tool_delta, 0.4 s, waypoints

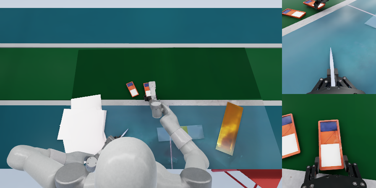R 62 1201 536, -12 71 69, 99 0 17, 52. L -136 1200 234, 55 47 69, 78 0 -63, 7. Camera 1227, 0 91 42, 100 0 0

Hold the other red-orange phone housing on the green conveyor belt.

R499502511500500500459 L491503502502501498493
